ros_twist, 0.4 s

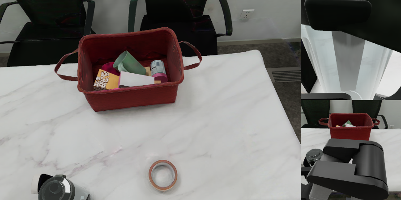R 187 223 30, 97 7 -24, 8 -100 4, 66. Camera 148 -12 765, 47 1 -88, 0 -100 -1

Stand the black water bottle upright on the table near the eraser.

twist: {linear: {x: 0.001, y: 0.000, z: -0.004}, angular: {x: -0.01, y: -0.02, z: -0.01}}
gripper: {position: 0.026}
